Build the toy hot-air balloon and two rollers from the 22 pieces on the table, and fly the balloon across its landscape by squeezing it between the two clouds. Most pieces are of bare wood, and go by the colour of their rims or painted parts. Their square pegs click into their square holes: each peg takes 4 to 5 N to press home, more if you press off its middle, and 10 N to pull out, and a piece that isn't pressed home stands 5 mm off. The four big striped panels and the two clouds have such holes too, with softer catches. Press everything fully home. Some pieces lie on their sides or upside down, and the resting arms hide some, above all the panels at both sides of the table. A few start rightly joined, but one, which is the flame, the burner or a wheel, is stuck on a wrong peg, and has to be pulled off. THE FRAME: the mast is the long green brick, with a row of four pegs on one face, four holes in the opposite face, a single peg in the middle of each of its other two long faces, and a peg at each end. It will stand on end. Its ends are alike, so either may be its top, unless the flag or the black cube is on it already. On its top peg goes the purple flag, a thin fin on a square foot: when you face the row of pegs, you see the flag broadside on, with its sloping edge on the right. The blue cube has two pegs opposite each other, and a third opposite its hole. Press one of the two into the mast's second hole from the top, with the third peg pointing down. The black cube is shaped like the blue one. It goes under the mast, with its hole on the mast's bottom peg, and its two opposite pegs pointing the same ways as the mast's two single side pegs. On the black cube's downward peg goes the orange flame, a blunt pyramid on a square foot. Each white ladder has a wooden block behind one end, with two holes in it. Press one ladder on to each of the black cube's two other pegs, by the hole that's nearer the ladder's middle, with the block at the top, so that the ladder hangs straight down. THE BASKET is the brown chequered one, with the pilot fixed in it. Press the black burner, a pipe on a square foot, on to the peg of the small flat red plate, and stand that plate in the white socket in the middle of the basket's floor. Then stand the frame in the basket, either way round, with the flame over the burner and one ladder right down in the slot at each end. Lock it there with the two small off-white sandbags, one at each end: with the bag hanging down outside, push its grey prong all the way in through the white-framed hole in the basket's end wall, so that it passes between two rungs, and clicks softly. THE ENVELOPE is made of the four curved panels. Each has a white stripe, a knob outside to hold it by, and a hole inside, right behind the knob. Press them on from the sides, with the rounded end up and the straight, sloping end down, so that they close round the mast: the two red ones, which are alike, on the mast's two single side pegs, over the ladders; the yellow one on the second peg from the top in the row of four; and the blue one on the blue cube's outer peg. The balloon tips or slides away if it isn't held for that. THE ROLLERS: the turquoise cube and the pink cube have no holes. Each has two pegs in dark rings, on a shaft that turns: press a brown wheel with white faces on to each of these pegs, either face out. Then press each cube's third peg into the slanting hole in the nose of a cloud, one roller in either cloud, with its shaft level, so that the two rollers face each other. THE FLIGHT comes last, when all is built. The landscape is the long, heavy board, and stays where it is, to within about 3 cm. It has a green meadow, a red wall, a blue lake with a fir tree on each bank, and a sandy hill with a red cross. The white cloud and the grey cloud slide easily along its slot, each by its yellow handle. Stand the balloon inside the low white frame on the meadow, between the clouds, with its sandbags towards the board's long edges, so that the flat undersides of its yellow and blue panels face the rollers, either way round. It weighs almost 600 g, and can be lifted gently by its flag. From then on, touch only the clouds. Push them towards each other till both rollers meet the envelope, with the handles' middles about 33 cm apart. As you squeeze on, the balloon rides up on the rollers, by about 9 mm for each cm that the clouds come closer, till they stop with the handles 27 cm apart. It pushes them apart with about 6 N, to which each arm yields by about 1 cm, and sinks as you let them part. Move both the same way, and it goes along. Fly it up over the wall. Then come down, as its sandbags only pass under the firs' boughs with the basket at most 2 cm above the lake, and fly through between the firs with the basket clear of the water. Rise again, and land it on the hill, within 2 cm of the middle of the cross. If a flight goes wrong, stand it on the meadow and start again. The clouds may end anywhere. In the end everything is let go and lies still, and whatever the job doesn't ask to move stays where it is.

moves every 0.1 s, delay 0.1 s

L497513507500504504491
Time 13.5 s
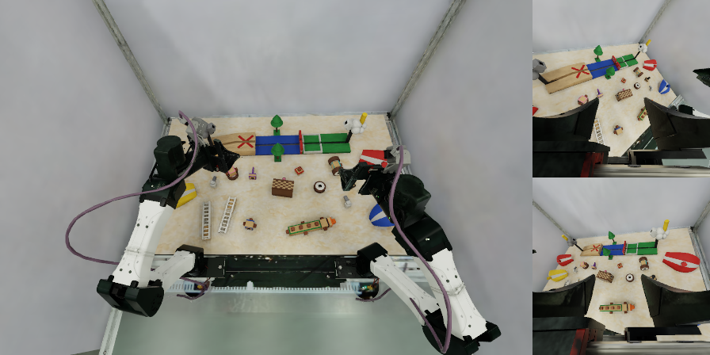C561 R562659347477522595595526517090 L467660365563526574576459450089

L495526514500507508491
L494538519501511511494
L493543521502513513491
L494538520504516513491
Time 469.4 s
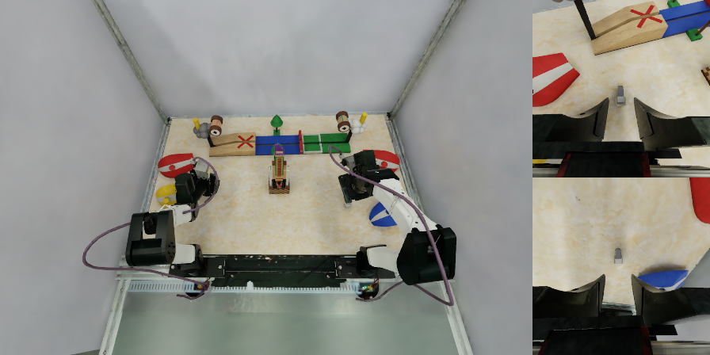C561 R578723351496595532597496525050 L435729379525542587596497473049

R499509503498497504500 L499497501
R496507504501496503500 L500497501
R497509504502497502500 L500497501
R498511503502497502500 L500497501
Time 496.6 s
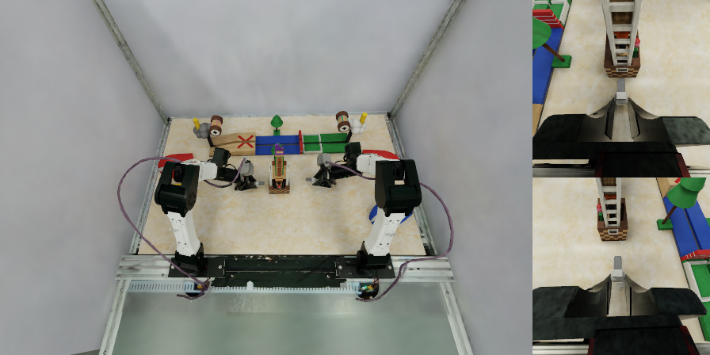C561 R540733375411545505503496600024 L484738374591541500501497400024

R477502498499495502490
R481502500499497502490
R484503501
R486502501
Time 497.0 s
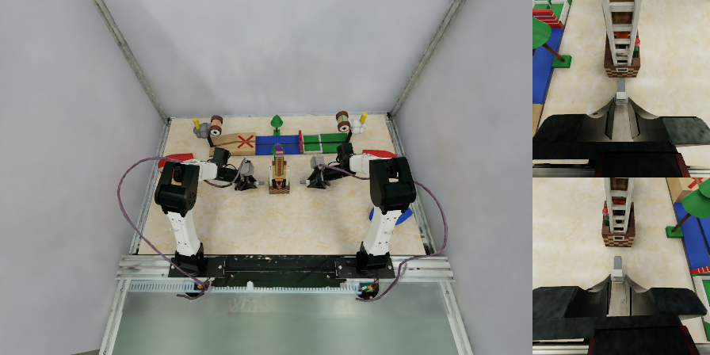C561 R535735375410545501499496600024 L484738374591541500501497400024

R485502499
R485504497497499501490
R486505496496499500490
R487506496496500500490
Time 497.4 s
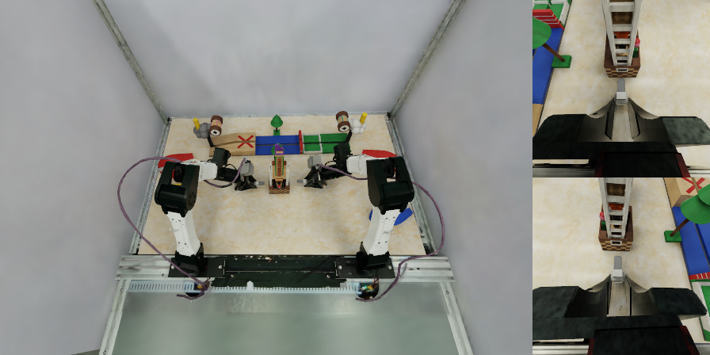C561 R532736376410544501499495600024 L484738374591541500501497400024

R488505497497500500490
R491503497
R494503497
R496503497497500499490
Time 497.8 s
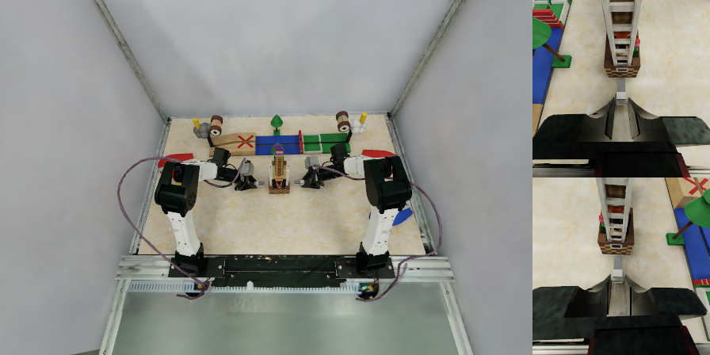C561 R529736376410543501499495600024 L484738374591541500501497400024

R497503496497500499490
R497503495497500499490
R497502495497500499490
R497502495497500499490
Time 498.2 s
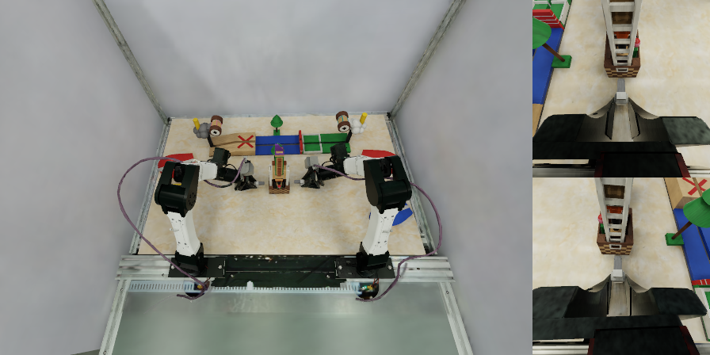C561 R529736376410543501499494600024 L484738374591541500501497400024

R497502495497500499490
R497502496497500499490
R497502495497500499490
R497502495497500499490
R497502495497500499490
R497502495497500499490
R497502495496500499490 L502501499
R497502495496501499490 L504501498500500499490
R495502495496501499490 L505501498
R494502495496501499490 L505501498
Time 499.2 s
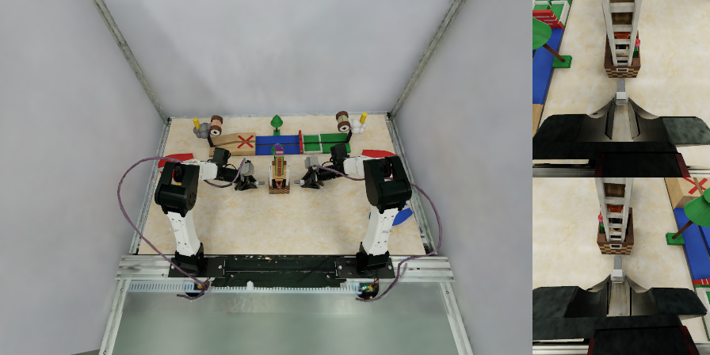C561 R529737376410543502500495600024 L484738374592540500501498400024

R493501495497500499490 L505502497
R493500496 L504502497
R493501496 L504503496
R493501496 L504503496
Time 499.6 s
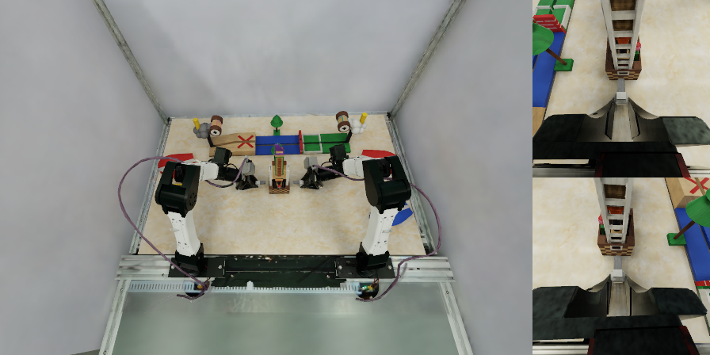C561 R528737375410543501500496600024 L486737374592540500501499400024

R493501496 L504504496
R493501496 L504504496
R494501497 L504504496
R494501497 L503505496
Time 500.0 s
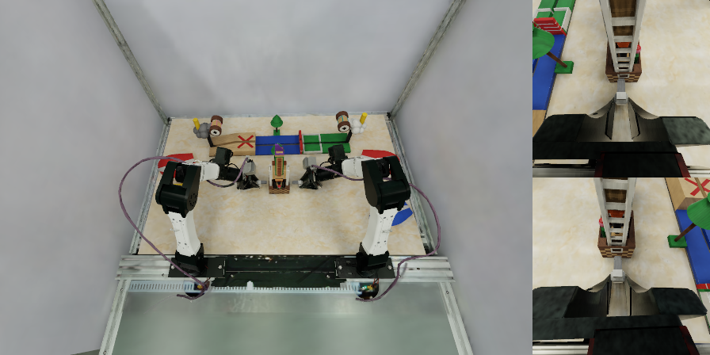C561 R527737375409542501499496600024 L487737374592539500500499400024

R495501497 L503505496
R496502497 L503506496
R497502497 L502506495
R498502497 L501506495
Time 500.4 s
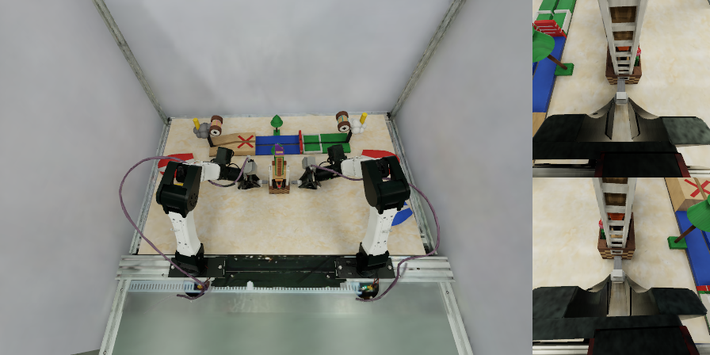C561 R526736375409542501499496600024 L488736375592539500500499400024

R498502497 L499506495
R498502497 L499507495
R498502497 L499507495
R498502497 L499507495
R498502497 L499507495
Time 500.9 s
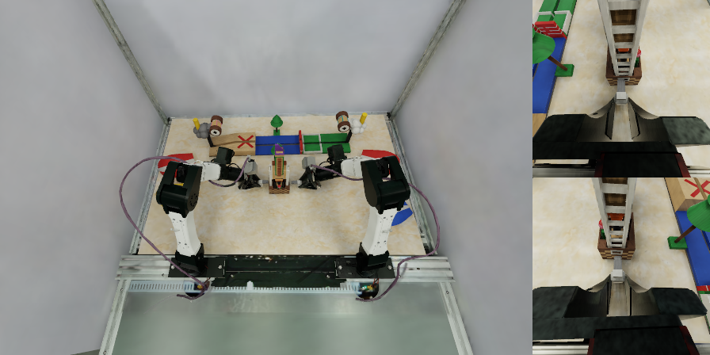C561 R526737375409542501499497600024 L488736375592539500500499400024

R499502498 L499507495
L499506496
L499504498
L499502500
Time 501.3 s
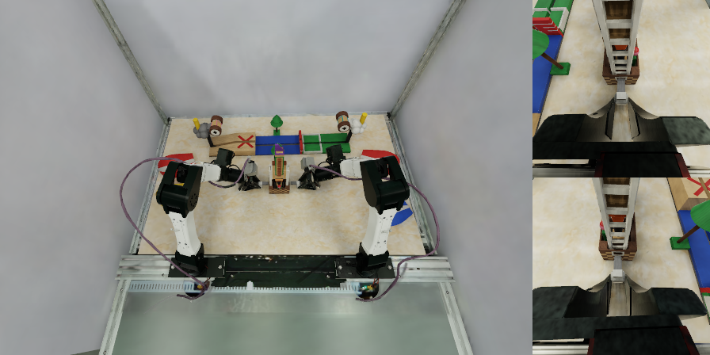C561 R526737375410543500499498600024 L488737373592539499500497400024

L499502501
L499502501
L499502501
L499502501
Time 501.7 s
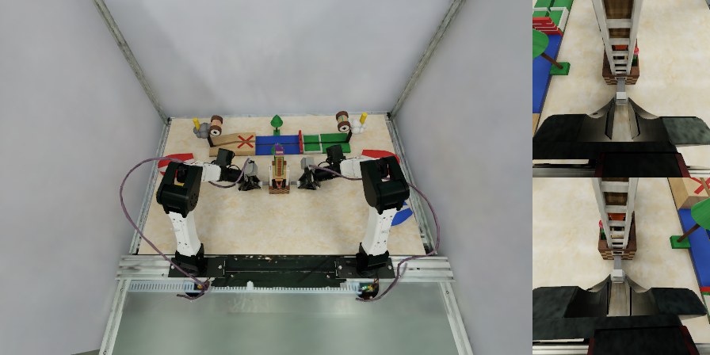C561 R526737375410543501500498600025 L488737373592539499500497400024

L499502501
L499502501
L499502500
hold
hold
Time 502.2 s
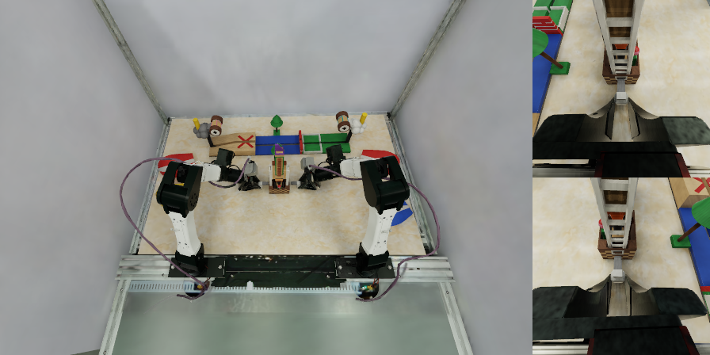C561 R526737375410544501500498600025 L488738373592539499501497400024

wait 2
R499499500
R497499500 L501500500
R497499500
R497498501
R498498503
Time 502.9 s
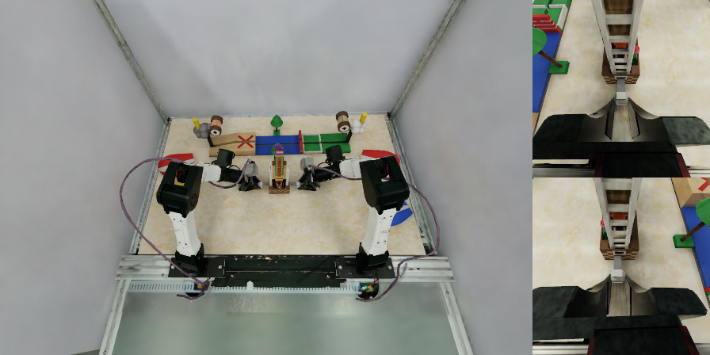C561 R525738374410544499499500600025 L488738373592540500501497400024

R499498503
R499498504
R499498504
R499497504
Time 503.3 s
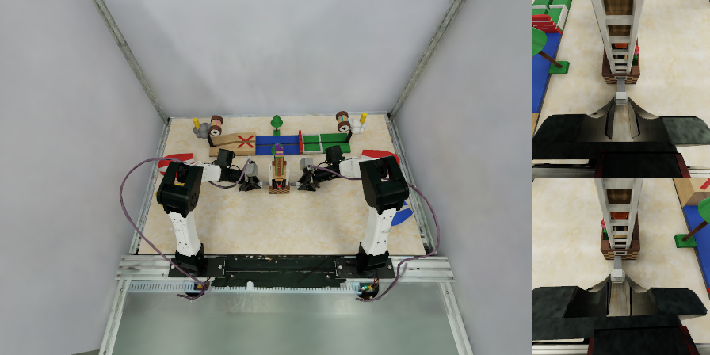C561 R525738373410544499500501600025 L488738373592540500501497400024

R499497504503500501490
R499497504
R499497505503500501490
R499497505503500501490
R498497505503500501490
R498497505503500501490
R499497505503500501490
R499497505503500501490
R499497505503500501490 L501499500
R499497505503500501490
R499497505503500501490 L502499500
R499497505503500501490 L502499500
R499497504
R499497503
R499498502
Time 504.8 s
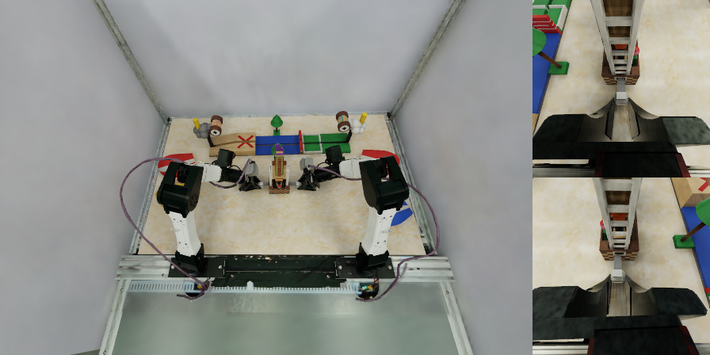C561 R525738374410544500500499600025 L489738373592540500501497400024

R500498502
R500498501
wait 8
L501500501
L502500501
L502500501
L502500501
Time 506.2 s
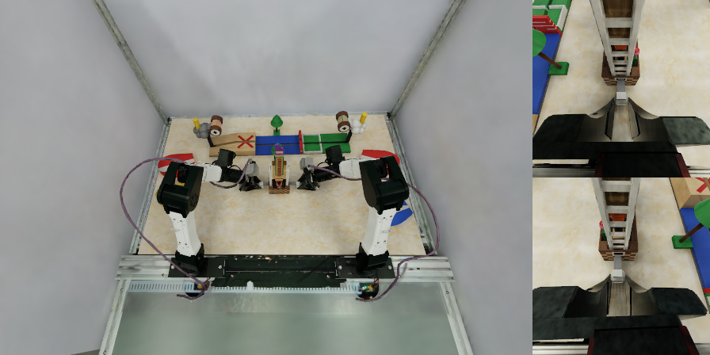C561 R525738374410544500500499600025 L489738373592540500501497400024

L502500501
hold
hold
hold
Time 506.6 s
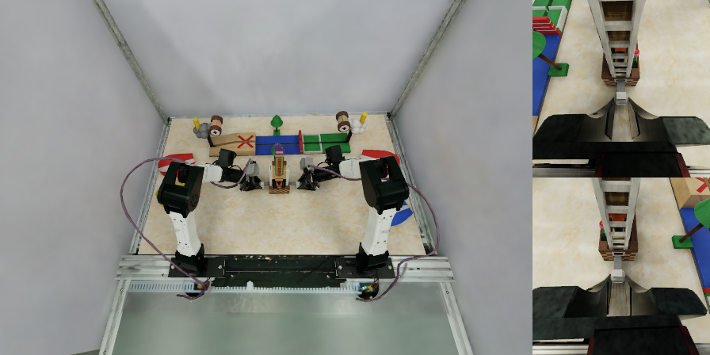C561 R525738374410544500500499600025 L490738373592540500501497400024

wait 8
R499500500
R498499501
R498499501
R498499501
R498499501
R498499501
R498499501
R498499501
R498499501
R498499501
R498499501
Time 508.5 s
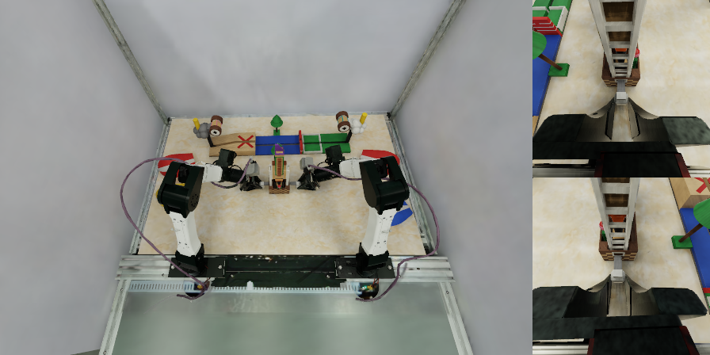C561 R525737374410543500500499600025 L490738373592540500501497400024

R498499501
R498499501
hold
hold
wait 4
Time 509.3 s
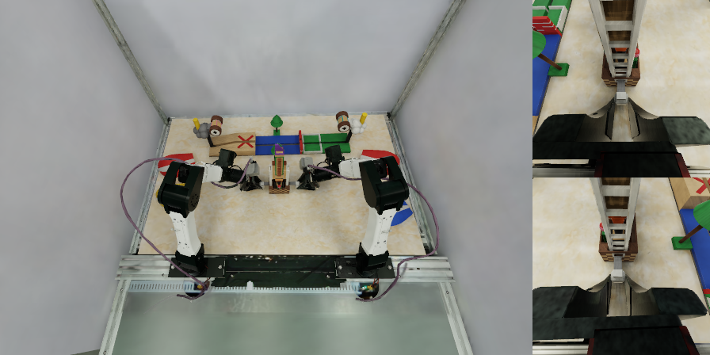C561 R525737374410543500500499600025 L490738373592540500501497400024

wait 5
R499500500
hold
hold
hold
hold
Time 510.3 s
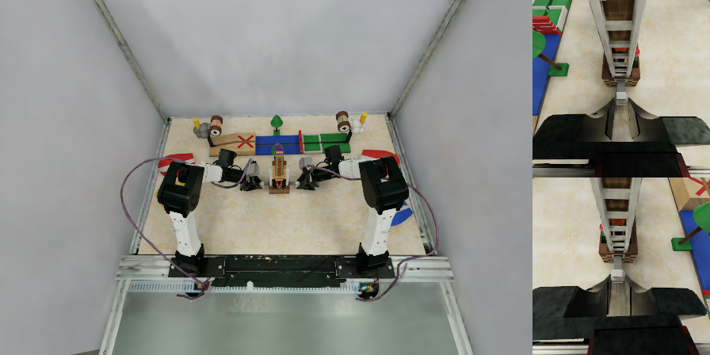C561 R524737375410543500500498600025 L490738373592540500501497400024

hold
R499501500
hold
R498501500
R498501500
R498501500
R499502500
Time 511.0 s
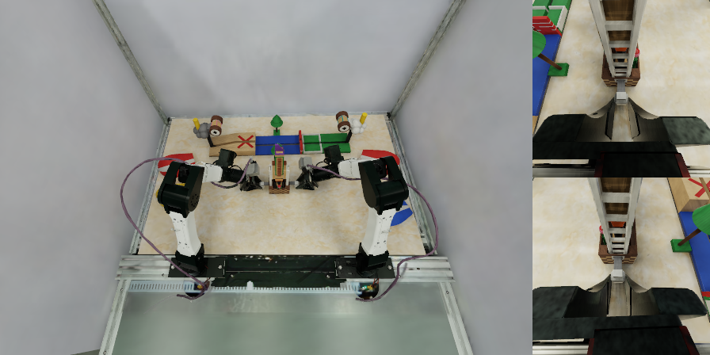C561 R523737375410543500499498600025 L490738373592540500501497400025

hold
R500502500
R500502500
R500502500
R500502500
R500502500
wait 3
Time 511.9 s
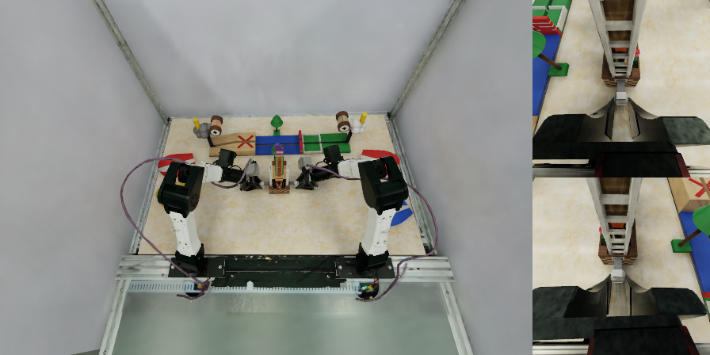C561 R523737375410543500500498600025 L490738373592540500501497400025

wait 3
R501502499
R499502499 L502500500
R498502499 L504500500
R497502499 L505500500
R496502498 L506500500
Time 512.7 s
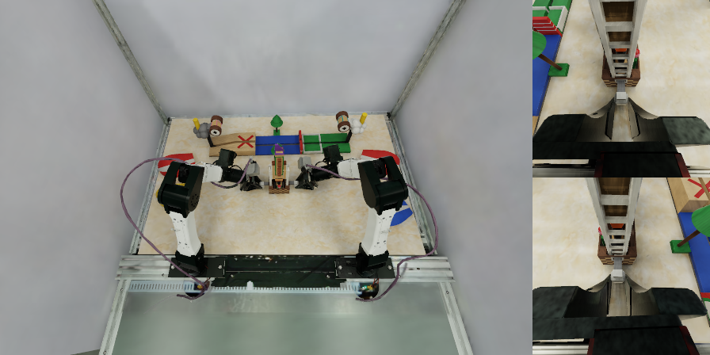C561 R523737375410543501500497600025 L490738373592540500501497400025

R496502498 L506500500
R496502498 L506500500
R496502497 L506500500
R495502497 L506500500
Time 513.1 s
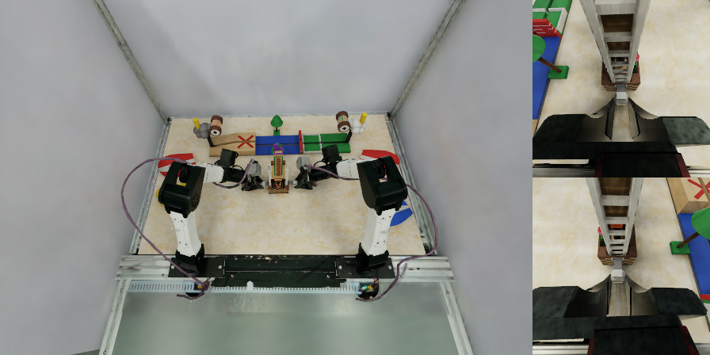C561 R522737375410544501500497600025 L492738373592540500501498400025

R495502497 L506500500
R495502497 L506501500
R495502497 L505501500
R495502497 L505500500
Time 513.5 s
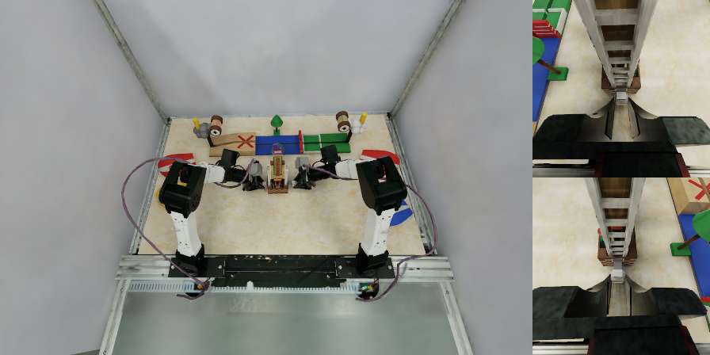C561 R520737375410544501500497600025 L493738373592540500501497400025

R496502497 L503500500
R498502497 L502500500
R499502498
R499502497
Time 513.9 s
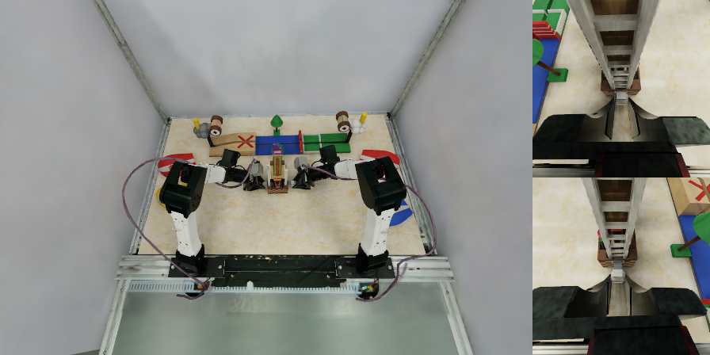C561 R520737375410544502500497600025 L493738373592540500501497400025

R499502497
R499502497
R499502497
R499502497
R499502497
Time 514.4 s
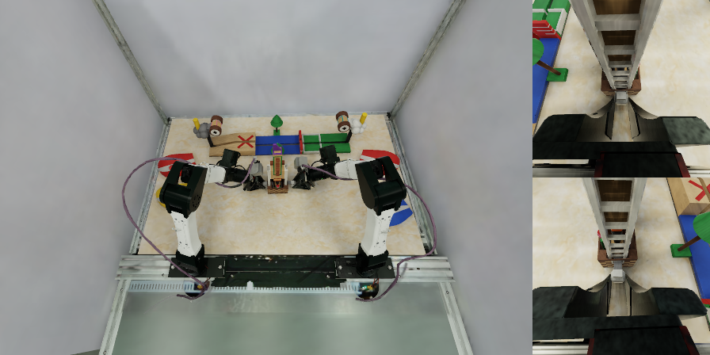C561 R520737375410544502500497600025 L493738373592540500501497400025

R499501497
R499501497
R499501497
R500501497
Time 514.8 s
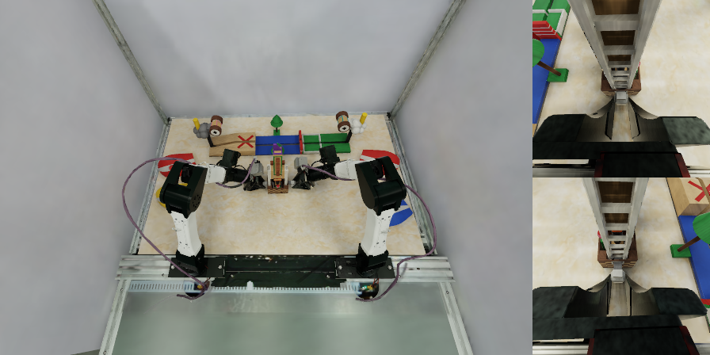C561 R520737375410544502500497600025 L494738373592540500501497400025

R498501497 L502500499
R496500497 L504499499500501499490
R493499497499498501490 L507498499
R491498497 L508497498500502498490
R490497497500497502490 L510496497500502498490
R488495497500497503490 L511494497500503497490
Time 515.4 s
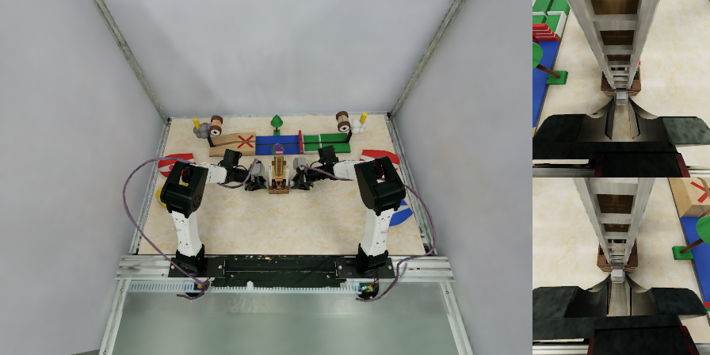C561 R518737375410544501500498600025 L495738373592540499500498400025

R487494496501496504490 L513493496501504497490
R484492495501495505490 L515491495502505496490
R484492494501494505490 L515491495502505496490
R484492494501494505490 L515491495502505496490
